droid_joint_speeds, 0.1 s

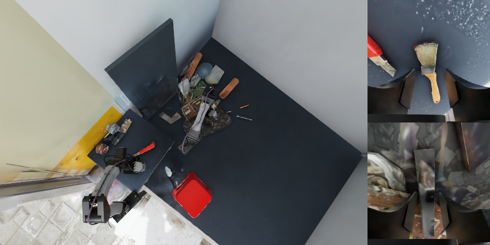R joints -67 166 82 -10 15 98, 126 -636 58, -26 -3 -96, -26 96 4, 44. L joints -45 97 53 -48 20 92, 165 108 370, -27 -21 -94, -68 73 2, 57. Camera -83 -146 1524, 19 -19 -96, -70 -71 0

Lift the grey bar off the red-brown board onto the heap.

[0.01, 0.01, 0.02, -0.02, 0.01, 0.00, 0.50, 0.00, 0.02, 0.00, -0.01, 0.00, -0.01, 0.35]
